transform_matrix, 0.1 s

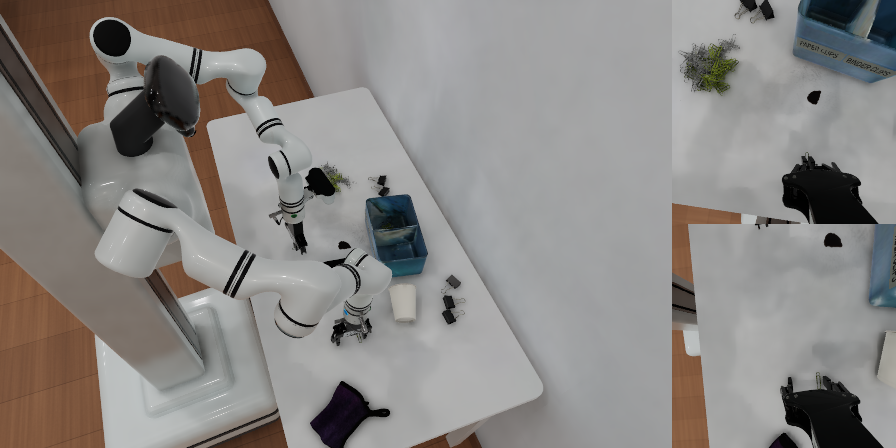R 309 -293 14, -5 0 -100, 100 -5 -5, 62. L 262 -17 52, 0 0 -100, 15 -99 0, 6. Camera 129 -678 1088, 20 54 -82, 94 -34 0
right matrix: 0.054 0.997 -0.054 0.309 0.999 -0.054 0.004 -0.293 0.001 -0.054 -0.999 0.014; gripper: 0.062
left matrix: 0.989 0.149 -0.004 0.262 0.149 -0.989 0.000 -0.017 -0.004 -0.001 -1.000 0.052; gripper: 0.006

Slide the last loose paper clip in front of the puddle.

right matrix: 0.052 0.997 -0.054 0.309 0.999 -0.052 0.002 -0.293 0.000 -0.054 -0.999 0.014
left matrix: 0.989 0.151 0.000 0.264 0.151 -0.989 0.000 -0.016 0.000 0.000 -1.000 0.052; gripper: 0.000
